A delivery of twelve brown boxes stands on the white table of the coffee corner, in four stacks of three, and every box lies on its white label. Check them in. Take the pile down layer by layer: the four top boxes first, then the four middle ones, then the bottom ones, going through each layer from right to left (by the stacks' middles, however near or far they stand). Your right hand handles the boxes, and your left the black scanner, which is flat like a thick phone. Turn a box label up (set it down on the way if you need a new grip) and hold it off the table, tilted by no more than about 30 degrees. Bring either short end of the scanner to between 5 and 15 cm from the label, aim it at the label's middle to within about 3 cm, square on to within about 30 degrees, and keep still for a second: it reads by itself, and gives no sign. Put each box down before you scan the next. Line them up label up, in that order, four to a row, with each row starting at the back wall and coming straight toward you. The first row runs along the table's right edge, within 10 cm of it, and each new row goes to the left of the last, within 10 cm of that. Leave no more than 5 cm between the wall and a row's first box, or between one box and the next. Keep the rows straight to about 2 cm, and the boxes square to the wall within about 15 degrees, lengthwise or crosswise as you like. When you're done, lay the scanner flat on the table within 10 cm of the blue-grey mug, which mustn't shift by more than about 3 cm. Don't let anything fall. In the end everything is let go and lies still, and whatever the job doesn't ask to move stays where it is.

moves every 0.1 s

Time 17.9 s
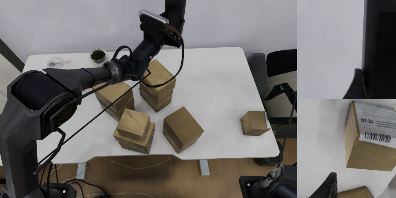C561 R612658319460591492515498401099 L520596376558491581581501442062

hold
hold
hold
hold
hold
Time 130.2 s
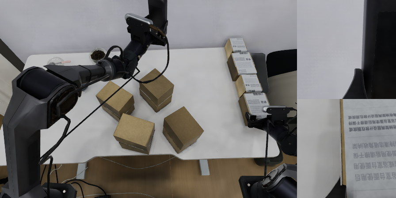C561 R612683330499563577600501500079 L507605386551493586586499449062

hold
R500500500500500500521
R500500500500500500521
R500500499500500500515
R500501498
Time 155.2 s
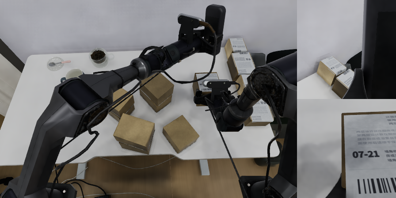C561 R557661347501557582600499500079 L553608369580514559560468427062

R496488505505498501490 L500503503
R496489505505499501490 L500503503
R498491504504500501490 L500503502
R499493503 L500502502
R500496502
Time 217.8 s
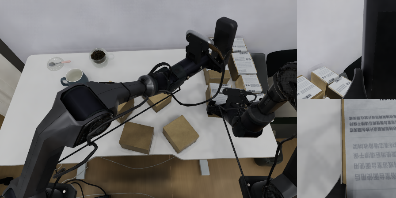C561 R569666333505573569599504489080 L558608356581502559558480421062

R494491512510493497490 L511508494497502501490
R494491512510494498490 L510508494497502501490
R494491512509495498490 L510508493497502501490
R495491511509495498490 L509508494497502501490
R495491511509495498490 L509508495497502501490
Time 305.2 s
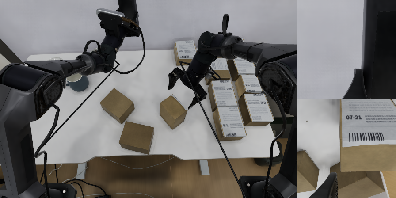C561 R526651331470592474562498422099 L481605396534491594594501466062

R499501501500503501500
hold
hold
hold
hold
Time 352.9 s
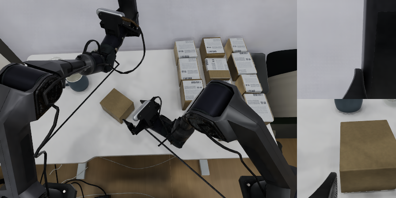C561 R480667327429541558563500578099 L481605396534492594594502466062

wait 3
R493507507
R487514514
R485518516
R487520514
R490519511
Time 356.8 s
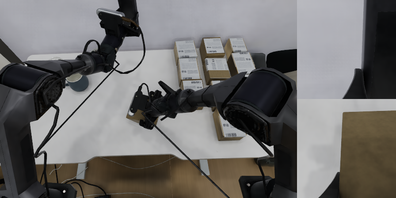C561 R495667325467589530529479593087 L481605396534492594594502466062

R520483485494488482490
R518481485494488484490
R519483484493489484490
R520484482493488483490
R522487483494489482490
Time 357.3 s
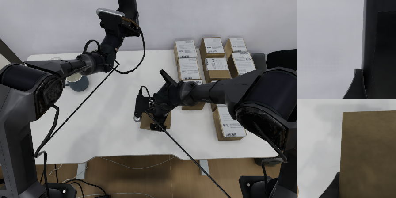C561 R506663319490598516508485599087 L481605396534492594594502466062

R523489483495489481490
R525493484496489480490
R525495484497489479490
R526500483497489478490
R527505483496489477490
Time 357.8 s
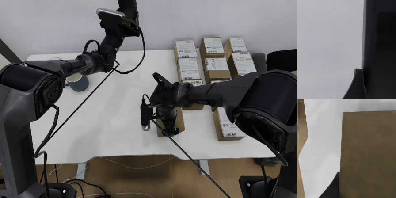C561 R519663313517598509490492599087 L481605396534492594594502466062

R526509484496490478490
R522510486497492481490
R517508489499493485490
R509509493500496490490
R504509496501498494490
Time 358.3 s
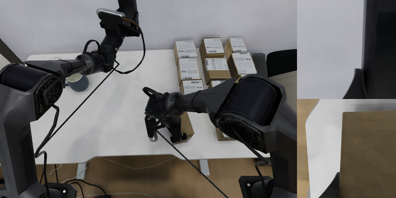C561 R527667309538592508480500598087 L481605396534492594594502466062

R502509497501499497490
R500508498
R499506498
R498507498
R499508497
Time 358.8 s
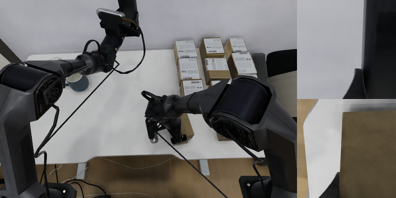C561 R527671309539592509480499598087 L481605396534492594594502466062

R499508497
R499506497
R499503497
R499501497
R499500497
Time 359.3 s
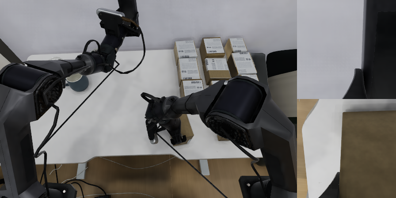C561 R527672309539592509480500598087 L481604396534492594594502466062

R499499497
R499499497
R500500497
R500500498
hold
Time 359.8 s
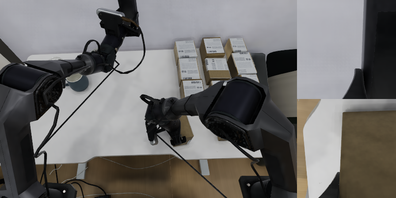C561 R527673308539592509479499598087 L481604396534492594594502466062

hold
hold
R500499500500499499514
R500499500500500499514
R500499500500500499510
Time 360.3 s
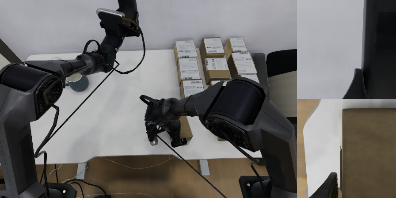C561 R527673308540591510478499598099 L481604396534492594594502466062

hold
hold
hold
R497485500
R495471500
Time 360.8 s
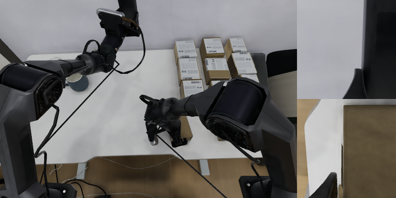C561 R528670308541591510479499598099 L481604396534492594594502466062

R493460500
R493456498
R497466496498507503500
R501477495496515504500
R503489494496521505500
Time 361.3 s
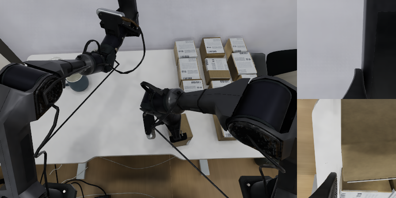C561 R526657308540592507486499599099 L481604396534492594594502466062

R504496496496524505500
R504499496496526505500
R503501497496527505500
R503501497496527504500
R502502497496527504500
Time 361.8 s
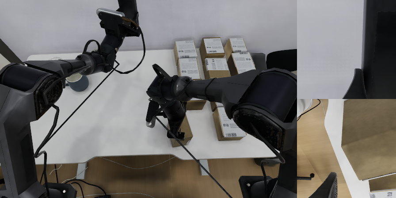C561 R528656306535593490520503598099 L481604396534492594594502466062

R502502497496527504500
R502503497496527504500
R503504497495527504500
R503504497495526503500
R503503497495526503500
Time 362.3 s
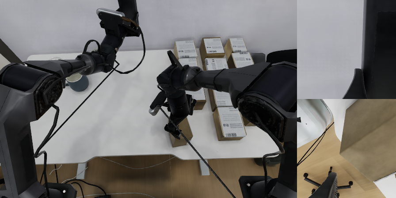C561 R529656306524594476553508585099 L481604396534492594594502466062

R503503496494527502500
R504504496494527502500
R504504495493527502500
R504504495493526502500
R504504495492526502500
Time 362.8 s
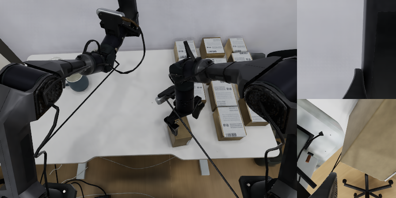C561 R530656306511593464578514561099 L481604396534492594594502466062

R504503495492527502500
R504503495492527501500
R503503496492526501500
R502502497492526501500
R502502497491526501500
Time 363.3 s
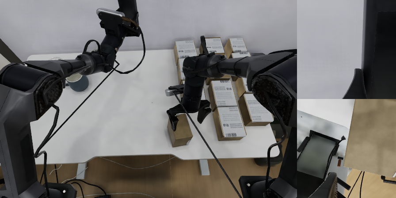C561 R531656306496590456594518529099 L481604396534492594594502466062

R503502497491527501500
R503501497491527502500
R503501497490526502500
R501501498491526502500
R501501500492526501500
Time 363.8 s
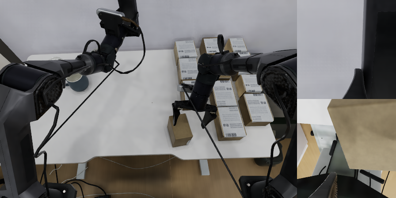C561 R533656305479584451598520493099 L481604396534492594594502466062

R501501500492527501500
R501501502492527501500
R501501503493527501500
R501500503494527501500
R501500504494527501500
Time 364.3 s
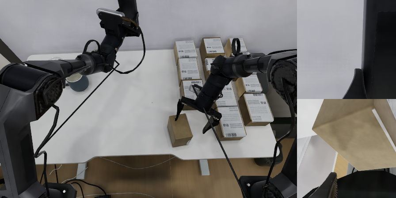C561 R533656305463579452589517459099 L481604396534492594594502466062

R501499505494527502500
R501499505494527502500
R501499505493527501500
R501499505493527501500
R502499506493527501500
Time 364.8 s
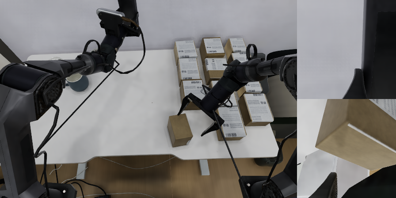C561 R534655306447575460570512430099 L481604396534492594594502466062

R502500506493527501500
R502500506493527501500
R503500506493527500500
R503499507493527500500
R504499507493528500500
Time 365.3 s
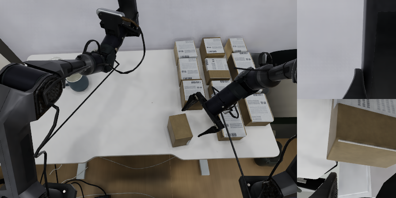C561 R534655308436572473542504409099 L481604396534492594594502466062

R504499507492528501500
R503500505495520501500
R502500504497511500500
R502501503499505500500
R502501502500504500500
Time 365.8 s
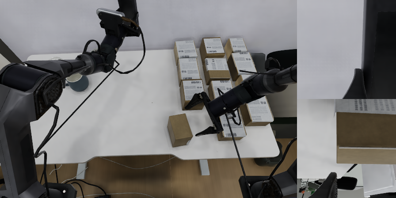C561 R535654309431570481525499403099 L481604396534492594594502466062

R502501502500503500500
R502501502500503500500
hold
hold
hold
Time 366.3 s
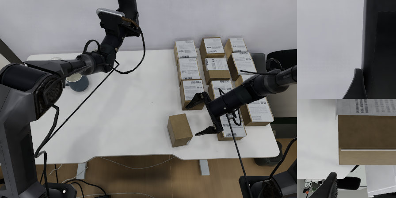C561 R535655310431570483522499403099 L481604396534492594594502466062

hold
hold
R496508499500501500500
R493516499
R491520498500501500500
R491521497
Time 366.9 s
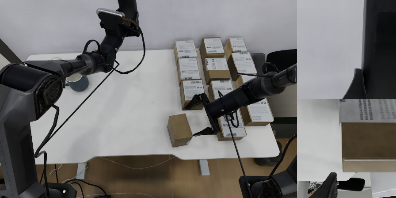C561 R534658310431571486519499402099 L481604396534492594594502466062

R491519496
R491518496
R490518495
R490518495
R490518495
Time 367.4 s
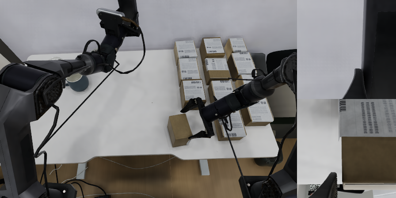C561 R531665310431571486519499402099 L481604396534492594594502466062

R490518495
R490517495
R490517496
R490517496
R490518497
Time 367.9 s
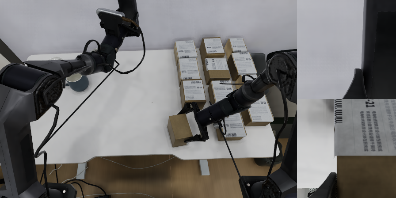C561 R528671308431571485519498402099 L481604396534492594594502466062

R493512498
R495507500
R497504501501499500465
R497503501501499500465
R497503500500499500477
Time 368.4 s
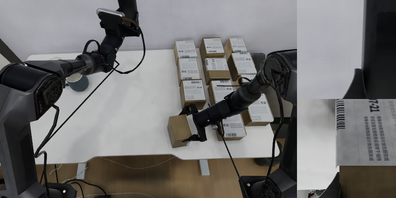C561 R527673308431571486518498402087 L481604396534492594594502466062

R497503500500499500478
R498503500500499500479
R498503500500499500479
R499491499502497499490
R500478499503495497490
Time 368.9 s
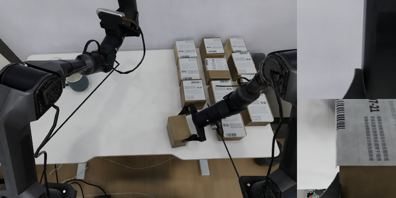C561 R526672308431571485520499402087 L481604396534492594594502466062

R501477498506491494490
R503477497509487491490
R503482497511484490490
R504484500513483489490
R504485503514484489490
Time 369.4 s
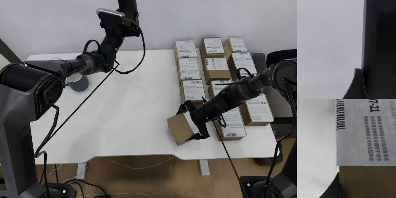C561 R527667307445582484540509409087 L481604396534492594594502466062

R504484505515484489490
R505484505515484489490
R505484505516484489490
R506485505516484489490 L510500492499502499490
R506485505516485489490 L520499483499505498490
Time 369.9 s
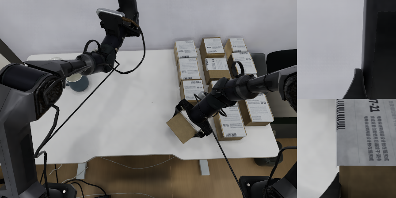C561 R528663308461591490563519425087 L482605396535492593594501465062

R507486505516485489490 L529499475498508497490
R507486506517485490490 L533498471498509497490
R509487506518485491490 L533497470499509497490
R510488505518484491490 L532497469499509498490
R511489506518484492490 L530497468499509498490
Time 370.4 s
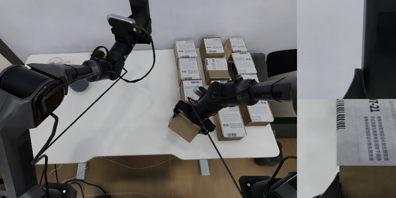C561 R530659309473596503582524447087 L494604386544493590590496456062

R511489507518484493490 L529497467499510498490
R510488507518484494490 L528498466498510498490
R509488507519483495490 L528498466498510498490
R508487507519482495490 L527498465498510498490
R508487507520481496490 L526499465498510498490
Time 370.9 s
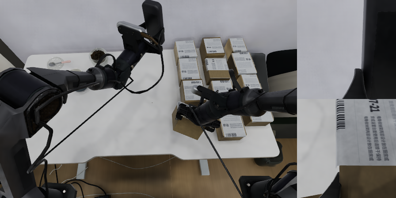C561 R534657310478596519593526473087 L505603373554493584583491445062

R507487507520481496490 L525499464498510497490
R507487507521481496490 L524499463498510497490
R506488508521481496490 L523499462498510498490
R506489508521481496490 L523499461498510498490
R505489509521482496490 L521500461498510498490
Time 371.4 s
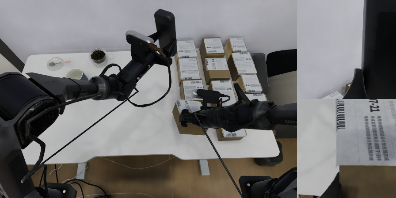C561 R537655311476591535597524504087 L514603360564493577575486436062

R504489509522482496490 L520500461497510498490
R503490509522482496490 L519500460497510498490
R503490510522483496490 L518500459497510499490
R502491509516490498490 L512500471498507499490
R501493509515490498490 L510501474498507499490
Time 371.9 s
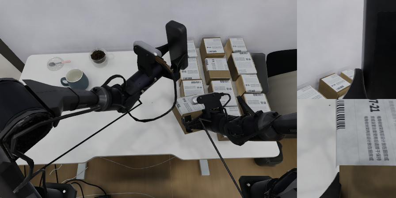C561 R538654314472582549594514530087 L521602347572494569567482428062

R501496508514490498490 L509502475498506499490
R501497507514490498490 L509502474498506499490
R500496506511492499490 L507502480499505500490
R501495506510494499490 L505501482499504500490
R501496506509494499490 L504501484499504500490
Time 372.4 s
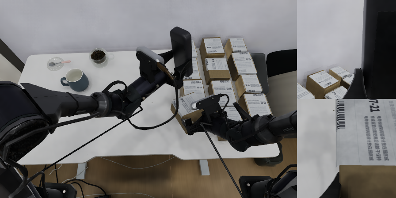C561 R538655315469577556590506542087 L524602340576494565563479425062

R501497505508494499490 L504502484499504500490
R501497505507495500490 L504502485499504500490
R500496505507496500490 L504502485499504500490
R500496505507496500490 L504502486499504500490
R500496505507496500490 L504502486500504501490
